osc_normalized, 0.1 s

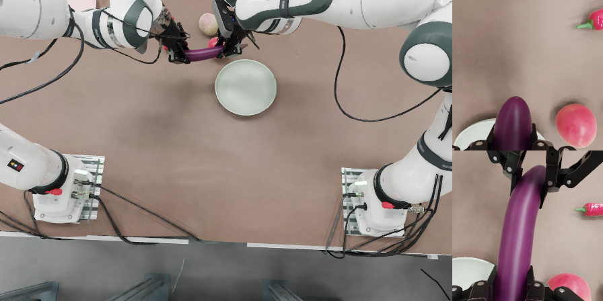R 419 24 148, -17 50 -85, 94 34 1, 32. L 397 129 148, -1 -34 -94, 100 -1 0, 35. Camera -178 -19 1064, 27 1 -96, 4 -100 1

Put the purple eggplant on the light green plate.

[0.001, 0.002, 0.003, 0.000, 0.000, 0.000, 0.99, -0.003, -0.005, -0.001, 0.000, 0.000, 0.000, -0.34]
